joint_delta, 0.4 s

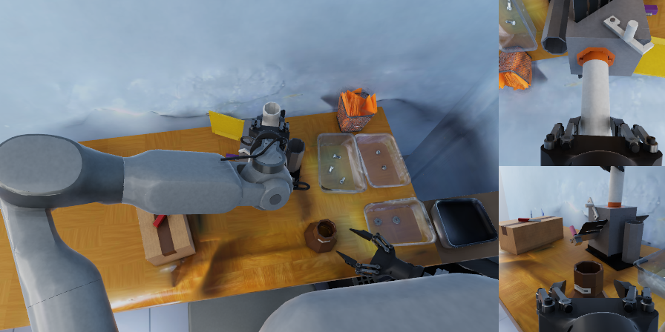R joints 54 -48 -124 112 37 19 -43, 285 -250 93, 66 70 -29, 73 -69 0, 75. L joints 135 76 -94 -107 52 12 63, 580 -83 281, 82 -21 -53, 24 97 -2, 44. Camera 103 34 990, 44 -6 -90, -13 -99 0

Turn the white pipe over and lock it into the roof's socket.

R500500500500500500500501 L524497491503523496510456
